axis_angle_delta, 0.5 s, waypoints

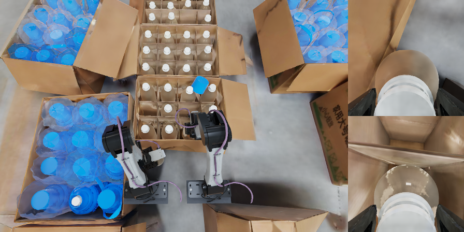R 354 -105 338, 41 4 -91, 10 -99 1, 58. L 170 129 338, 21 -36 -91, -92 -38 -7, 58. Camera 57 27 1388, 33 -1 -94, -1 -100 1

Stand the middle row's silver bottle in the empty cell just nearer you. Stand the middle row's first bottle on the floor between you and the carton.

right position: -1.2 -0.2 -0.6; rotation: -0.09 1.00 0.00 1.8; gripper: 1.8
left position: -2.3 -1.1 0.1; rotation: -0.53 0.85 0.00 4.7; gripper: 1.8
